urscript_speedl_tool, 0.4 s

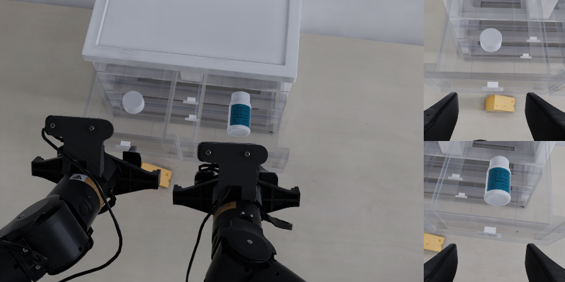R 34 643 203, 3 73 68, 100 -2 -3, 58. L -145 627 228, 6 74 67, 99 1 -10, 57. Camera 882, 0 93 36, 100 0 0

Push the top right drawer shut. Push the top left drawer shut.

speedl(in_tool([-0.079, 0.000, 0.082, -0.11, 0.02, 0.11]), a=5) # right
rq_move(104) # right
speedl(in_tool([-0.098, -0.001, 0.082, 0.01, 0.03, 0.00]), a=5) # left
rq_move(106) # left
